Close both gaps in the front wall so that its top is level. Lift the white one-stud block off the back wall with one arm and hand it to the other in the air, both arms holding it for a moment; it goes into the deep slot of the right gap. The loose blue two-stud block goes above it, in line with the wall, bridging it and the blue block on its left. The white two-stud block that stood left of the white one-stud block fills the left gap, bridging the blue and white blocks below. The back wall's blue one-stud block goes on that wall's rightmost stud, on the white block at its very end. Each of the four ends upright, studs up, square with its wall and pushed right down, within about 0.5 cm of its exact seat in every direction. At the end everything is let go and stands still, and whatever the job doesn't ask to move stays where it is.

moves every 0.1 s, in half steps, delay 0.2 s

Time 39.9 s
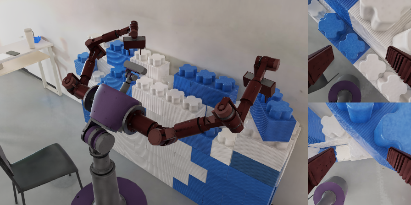C535 R649714574530591530570501429077e585682479 L459721738495591542599500511078e383694714

B519497500
B519498500
B519498500
B518498500
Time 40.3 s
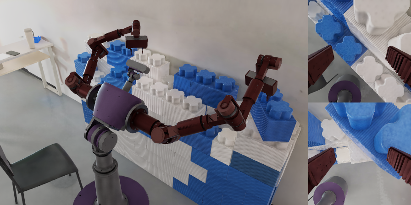C535 R652714577530591530570501429077e589682482 L462721742495591542599500511078e387694717

B518497500
B518497500
B519497500
B519497500
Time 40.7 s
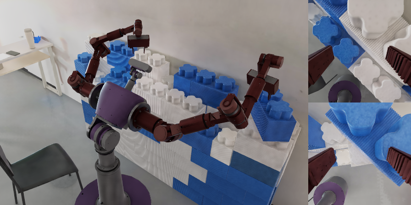C535 R655714580530591530570501429077e592682486 L466721745495591542599500511078e390694721

B519498500
B519498500
B519498500
B519497500
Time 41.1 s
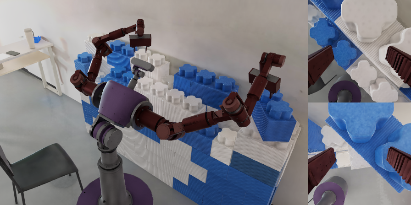C535 R659714584530591530570501429077e596682489 L469721749495591542599500511078e393694724

B519497500
B514498500
B509498500
hold
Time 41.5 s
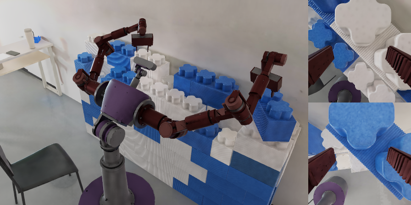C535 R662714587530591530570501429077e599682492 L472721752495591542599500511078e397694727

hold
hold
hold
R507516505 L499514506
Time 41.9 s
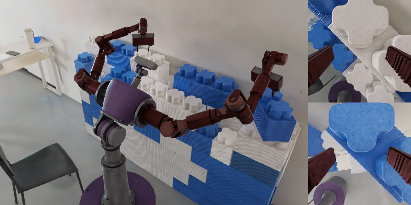C535 R663714588530591530570501429077e600682494 L473721753495591542599500511078e398695729

R512534508499500498500 L502530512
R513538510 L500546518
R513536510 L499556524501500502500
R510532510 L498548520
R509528508 L499536514
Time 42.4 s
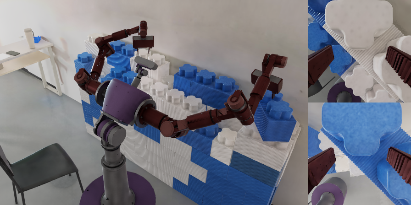C535 R665719590530591530570500429077e601684494 L474728756495591542599500510078e396698730

R508526507 L497528513
R508526507 L497526513
R508524507 L499526511
R508522507 L499526511
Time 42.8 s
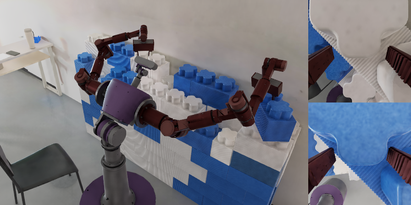C535 R667725592530591530570500429077e602686494 L473736759495590542599501510078e395702732

R505514503 L498524510
R501504502 L498520510
L499510506
hold
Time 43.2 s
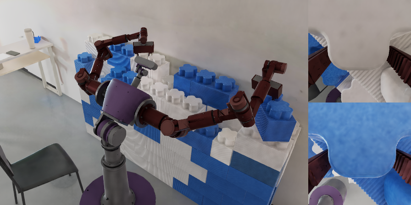C535 R669729593530591530570500429077e603687494 L473741762495590542599501510078e393705733

hold
hold
R500500500500500500460 L500502500500500500460
R500500500500500500460 L500502500500500500460
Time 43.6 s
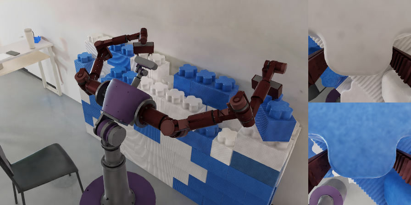C535 R669729593530591530570500429077e603687494 L473741762495590542599501510078e393706734

R500500500500500500460 L500500500500500500460
R500500500502500499460 L500500500500500500460
R500500500500500500460 L500500500500500500460
L500500500500500500460
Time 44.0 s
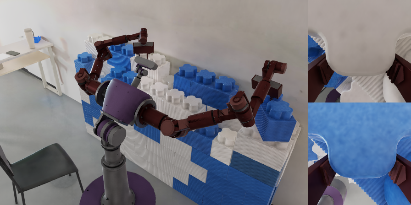C535 R669729593530591530570500429055e603687494 L473742762495590542599501510055e393706734

hold
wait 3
R500482500 L502484499
R500464500 L500468497
R498464501 L502448496
